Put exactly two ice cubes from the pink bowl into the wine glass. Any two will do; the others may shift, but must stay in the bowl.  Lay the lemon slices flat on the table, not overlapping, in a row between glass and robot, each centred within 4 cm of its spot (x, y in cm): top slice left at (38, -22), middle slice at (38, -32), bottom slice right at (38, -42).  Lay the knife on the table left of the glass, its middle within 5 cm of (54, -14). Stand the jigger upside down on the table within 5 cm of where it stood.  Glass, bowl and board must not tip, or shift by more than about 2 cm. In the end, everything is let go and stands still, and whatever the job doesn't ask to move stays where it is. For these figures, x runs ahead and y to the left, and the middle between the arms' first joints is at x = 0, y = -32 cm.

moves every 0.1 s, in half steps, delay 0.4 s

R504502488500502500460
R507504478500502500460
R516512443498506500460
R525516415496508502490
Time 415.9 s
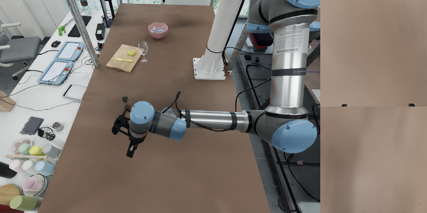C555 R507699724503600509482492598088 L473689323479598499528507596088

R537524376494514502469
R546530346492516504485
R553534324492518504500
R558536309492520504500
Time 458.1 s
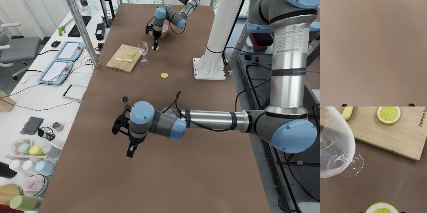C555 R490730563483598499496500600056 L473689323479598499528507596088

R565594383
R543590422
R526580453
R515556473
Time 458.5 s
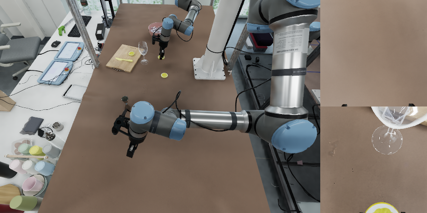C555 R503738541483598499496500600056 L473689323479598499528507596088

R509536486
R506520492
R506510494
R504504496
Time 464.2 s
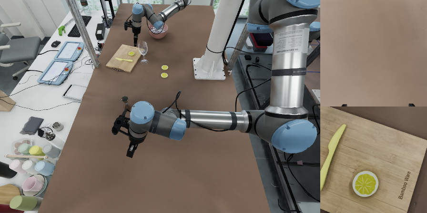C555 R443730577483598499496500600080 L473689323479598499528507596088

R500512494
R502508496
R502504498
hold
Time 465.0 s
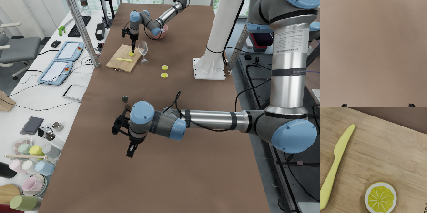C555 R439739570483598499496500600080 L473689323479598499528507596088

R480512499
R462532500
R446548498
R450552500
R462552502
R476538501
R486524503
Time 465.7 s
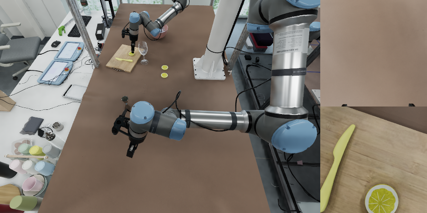C555 R438741570483598499496500600080 L473689323479598499528507596088

R492514502
R496506500
hold
hold
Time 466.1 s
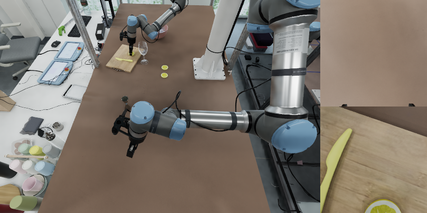C555 R433747570483598499496500600080 L473689323479598499528507596088

hold
hold
R500500500500500500460
R500500500500500500460
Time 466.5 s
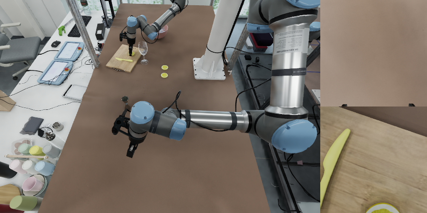C555 R432748570483598499496500600080 L473689323479598499528507596088

R500500500500500500460
R500500500
R500502500500500500460
R500502500500500500460
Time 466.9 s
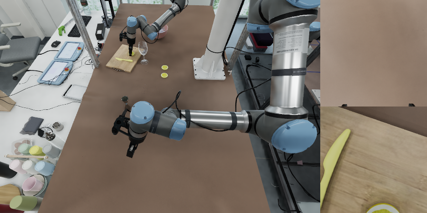C555 R432748570483598499496500600080 L473689323479598499528507596088

R500488500500500500460
R502476502500500500460
R514448511
R525424523
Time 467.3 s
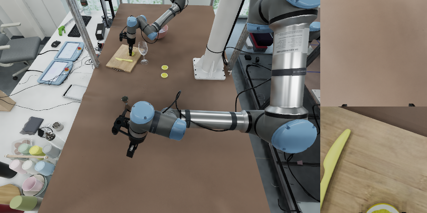C555 R432748570483598499496500600058 L473689323479598499528507596088

R558414554
R591414576
R630422589
R658430592
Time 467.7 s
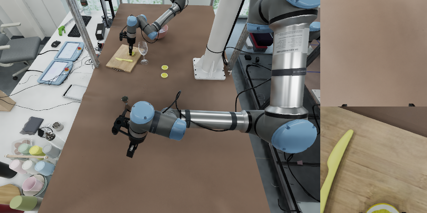C555 R433746570483598499495500600058 L473689323479598499528507596088

R683444571
R700460544
R704480504
R705498470
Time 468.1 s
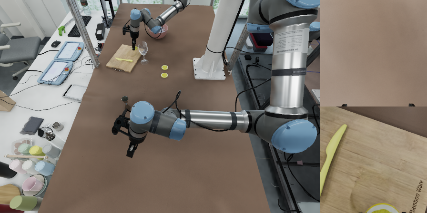C555 R442736577483598499495500600058 L473689323479598499528507596088

R695516434
R686530408
R680540389
R673546379
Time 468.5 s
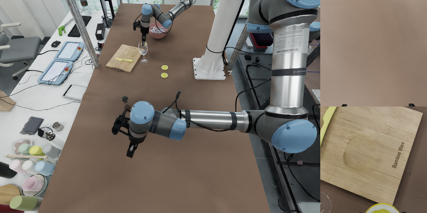C555 R465731582483598499496500600058 L473689323479598499528507596088

R663550379
R653554384
R620568405
R591582428
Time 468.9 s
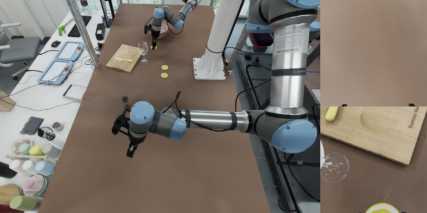C555 R488734572483598499496500600058 L473689323479598499528507596088

R556580456
R533572475
R517550487
R508532494
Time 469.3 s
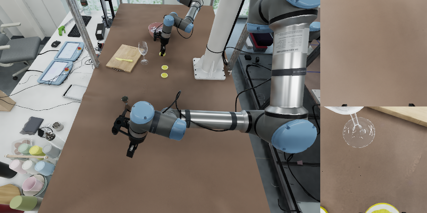C555 R504740560483598499496500600058 L473689323479598499528507596088

R504518498
R500508500
R500504500
hold
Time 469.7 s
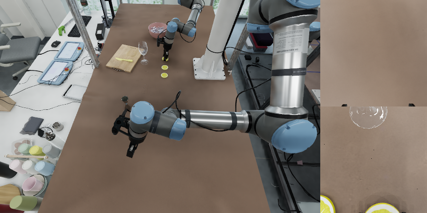C555 R511750554483598499496500600058 L473689323479598499528507596088

hold
hold
hold
R500500500500500500514
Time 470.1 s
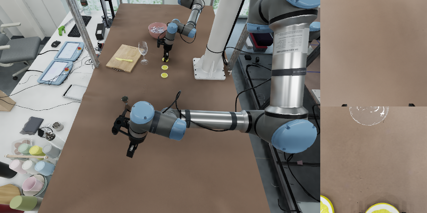C555 R511751554483598499496500600058 L473689323479598499528507596088

R500500500500500500512
R500500500500500500512
R500500500500500500512
R500500500500500500512
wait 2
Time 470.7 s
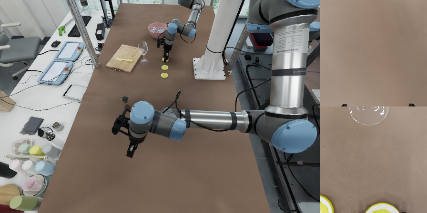C555 R511751554483598499496500600058 L473689323479598499528507596088

hold
hold
hold
hold
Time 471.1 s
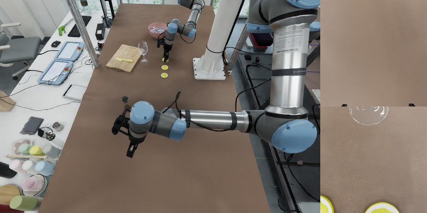C555 R511751554483598499496500600070 L473689323479598499528507596088

hold
R500486502
R500474504
R497464528
R492460552
R478468599500502500500
R466476636
R436478659500510500500
R409478670500516502500
R372474651502528504500
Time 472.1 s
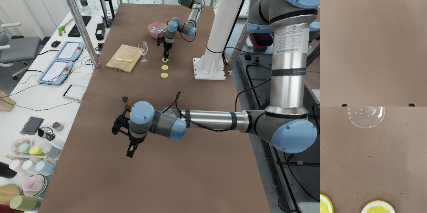C555 R511748557483598499496500600070 L473689323479598499528507596088

R341468629502536506500
R313464588502544506500
R296462556502548508500
R287458523502552508500
